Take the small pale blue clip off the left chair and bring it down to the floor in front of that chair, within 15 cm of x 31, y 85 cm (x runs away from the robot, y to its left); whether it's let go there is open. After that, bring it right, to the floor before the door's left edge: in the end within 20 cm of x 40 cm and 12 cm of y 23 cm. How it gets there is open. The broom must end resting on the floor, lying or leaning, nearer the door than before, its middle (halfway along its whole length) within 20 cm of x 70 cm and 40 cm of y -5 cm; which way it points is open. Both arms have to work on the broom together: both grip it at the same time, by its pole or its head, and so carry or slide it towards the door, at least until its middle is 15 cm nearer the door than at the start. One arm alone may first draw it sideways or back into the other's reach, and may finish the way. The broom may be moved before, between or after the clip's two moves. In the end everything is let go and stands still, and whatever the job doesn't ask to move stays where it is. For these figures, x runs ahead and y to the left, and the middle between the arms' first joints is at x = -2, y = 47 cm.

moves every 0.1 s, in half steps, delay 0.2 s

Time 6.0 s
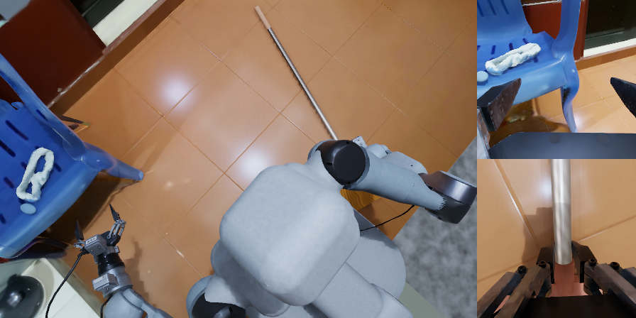C580 R633853307503599511587492548021e640699253 L396729248454527585589509545102e496730127

R576486556501484497490 L561584558481534506492
R577486558501480497490e515480565 L561584558481536506495
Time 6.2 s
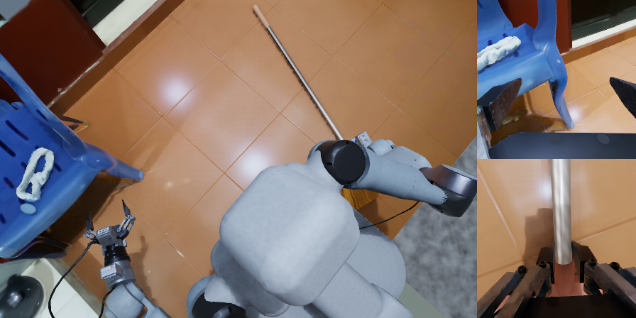C580 R638852312503599512585492551021e641698257 L402737253464532588593515533099e491726123

R583490560501474497490 L561582558481536508494
R580496555499470498490 L558582557480534509500
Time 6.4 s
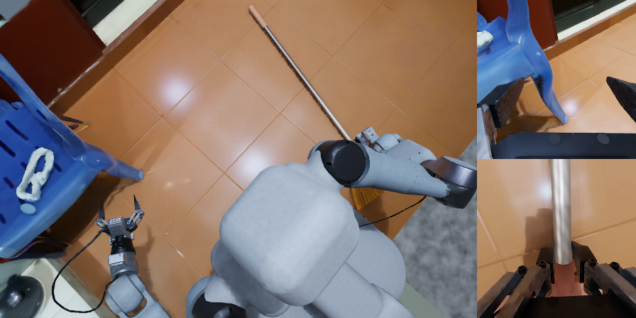C580 R645851317502599512582491557021e643696263 L408746259474538589596519520094e483723122

R575500550498468496490 L561582558480536509494
R568500554501464497490 L560582556481536508500
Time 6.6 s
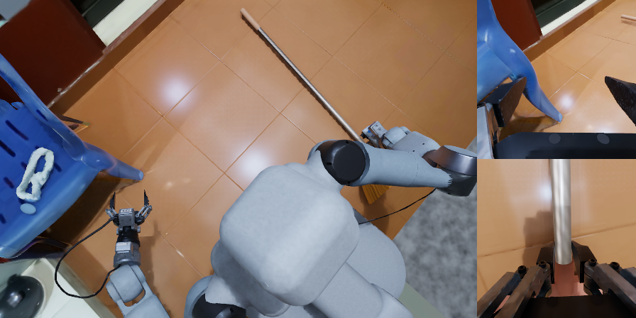C580 R652850324500599513575491565021e643695271 L414754265484543589597524506091e474722123

R550498559501460497490 L557584555481536508494
R541498559501458497490 L557584555481536508500
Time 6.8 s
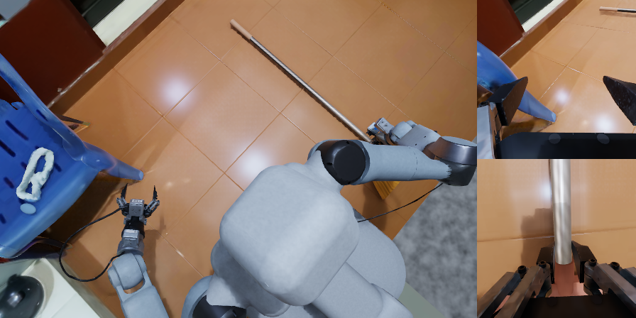C580 R658850329499599513566491575021e643696277 L420763270494549587596527491088e464721125

R521500564500456500490 L555584555480534509494
R509500563499454498490 L554586553480534509500
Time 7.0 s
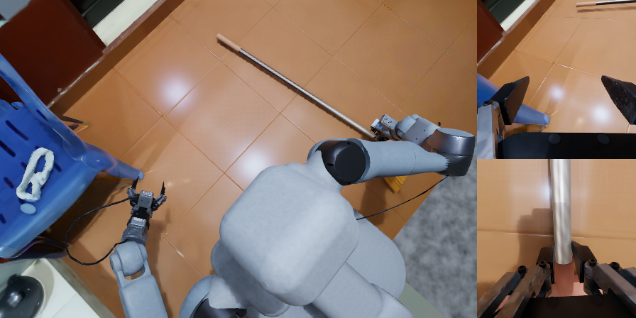C580 R663850335498599513553491584021e642697283 L427772276504555583593529477085e456723130

R489500567501452497490 L554584553481536508494
R473498572502452499490 L551586552481534508500
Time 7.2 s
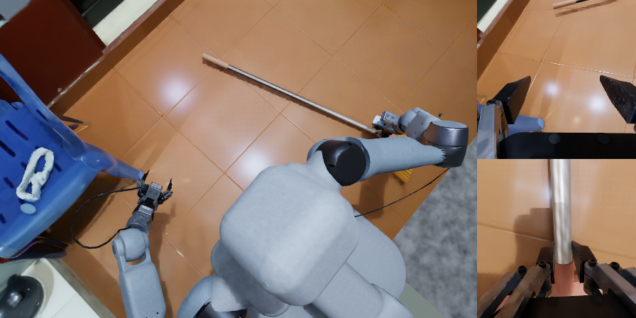C580 R664850341495599512538491592021e641699289 L432781281512562578588530463081e450727138

R454500575500452500490 L550588550481534508494
R446500577502454499490 L552588549481536508500
